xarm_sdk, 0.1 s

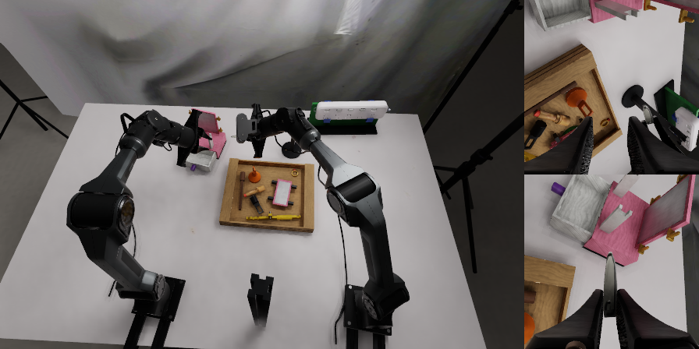R 466 79 178, 30 59 -75, 90 8 42, 10. L 409 191 209, 39 -47 -79, 79 -27 55, 25. Camera -119 -6 930, 51 2 -86, 5 -100 0
right.set_servo_cartesian([465.7, 78.6, 177.8, 150.8, -30.5, 110.7])
right.set_gripper_position(82)
left.set_servo_cartesian([408.7, 191.1, 208.8, 145.4, 15.6, 60.8])
left.set_gripper_position(213)

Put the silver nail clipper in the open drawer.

right.set_servo_cartesian([465.7, 78.6, 177.7, 150.8, -30.5, 110.7])
right.set_gripper_position(0)
left.set_servo_cartesian([423.6, 169.1, 212.3, 145.8, 24.3, 65.0])
left.set_gripper_position(203)
